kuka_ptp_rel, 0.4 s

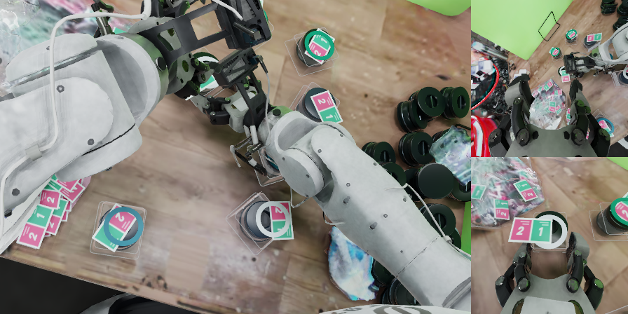R joints -65 -75 48 -65 -69 -4 12, 508 -20 25, 69 52 -51, 60 -80 0, 71. L joints 40 -39 -30 -120 53 -4 -40, 453 61 296, 60 -57 -56, -80 -44 -41, 71. Camera 148 201 861, 25 -28 -92, -8 -96 27

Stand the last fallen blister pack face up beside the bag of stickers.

R: PTP_REL {A1 -0.06, A2 0.07, A3 0.03, A4 -0.22, A5 0.03, A6 0.03, A7 0.21}
R: GRIP(95.9)
L: GRIP(71.4)
